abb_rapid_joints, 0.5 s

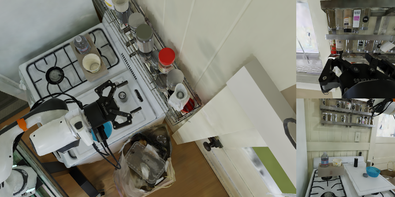R joints -15 -10 1 -118 3 199 -3, 663 -167 676, 97 -25 1, 25 97 0, 87. Camera 582 -327 1650, 10 12 -99, 75 -67 -1
MoveAbsJ [-14.6,-10.2,0.8,-118.3,2.6,198.7,-3.3], vmax, fine, tool0;
g_MoveTo 86.8;

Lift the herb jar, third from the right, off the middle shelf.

MoveAbsJ [-14.2,-13.5,0.3,-121.1,2.4,197.5,-2.9], vmax, fine, tool0;
